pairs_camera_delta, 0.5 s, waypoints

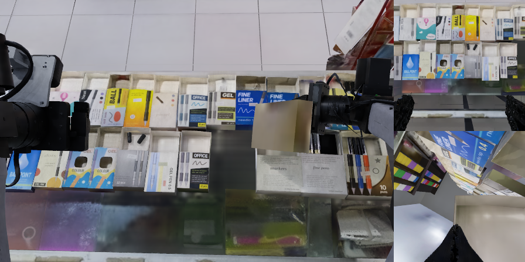R 178 -52 840, -86 -9 50, -11 99 -1, 1. L -216 -9 608, 5 -2 100, 100 3 -5, 94. Camera 846, -5 -47 -88

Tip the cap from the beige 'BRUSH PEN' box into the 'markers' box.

R: position x=-43 y=-14 z=-67 rotation rx=+16.7 ry=+17.9 rz=-17.8 grip=-1 | L: position x=+0 y=+0 z=+0
